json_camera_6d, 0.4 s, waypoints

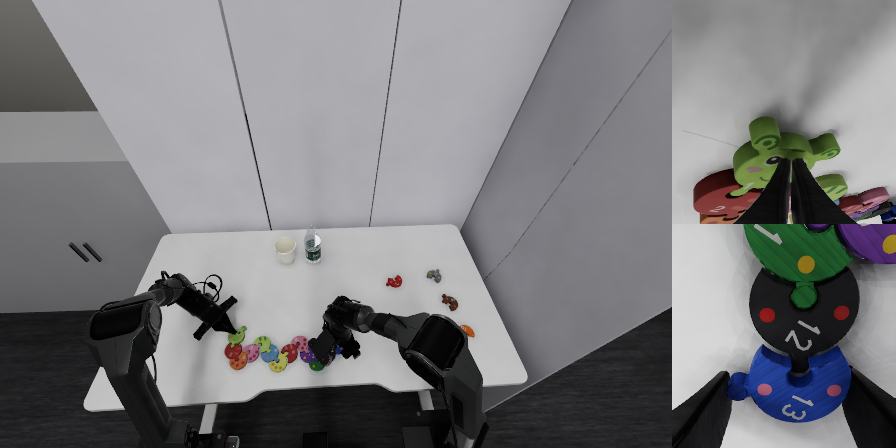R 13 355 848, 1 68 74, -62 -57 54, 60. L -312 320 870, 51 70 50, 66 -69 30, 0. Camera 880, 1 -69 -72
{"right": {"position": [0.013, 0.355, 0.848], "rotation": [-0.787, 0.461, -0.409, -0.617, -0.574, 0.539], "gripper": 0.060}, "left": {"position": [-0.312, 0.320, 0.870], "rotation": [-0.555, -0.175, 0.813, 0.657, -0.692, 0.299], "gripper": 0.000}}

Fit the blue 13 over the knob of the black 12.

{"right": {"position": [0.013, 0.359, 0.852], "rotation": [-0.788, 0.459, -0.411, -0.616, -0.580, 0.533], "gripper": 0.050}, "left": {"position": [-0.313, 0.324, 0.871], "rotation": [-0.557, -0.180, 0.811, 0.665, -0.682, 0.305], "gripper": 0.000}}
